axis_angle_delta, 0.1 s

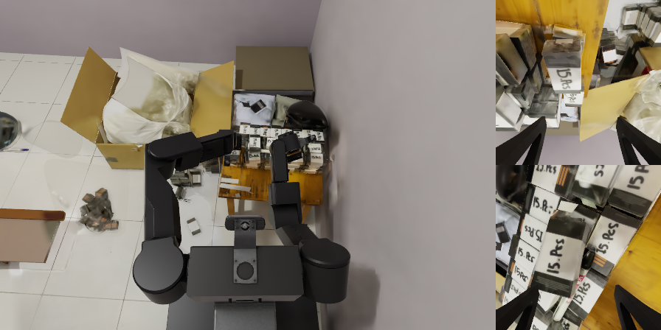R 569 -202 162, 45 -10 -89, -86 -31 -40, 73. L 604 61 140, 41 0 -91, 2 100 0, 69. Camera -142 7 1247, 50 -2 -86, -1 -100 2

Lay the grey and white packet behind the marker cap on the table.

right position: 1.5 -0.8 0.2; rotation: 0.09 0.88 -0.47 3.9; gripper: 7.7
left gripper: 7.0
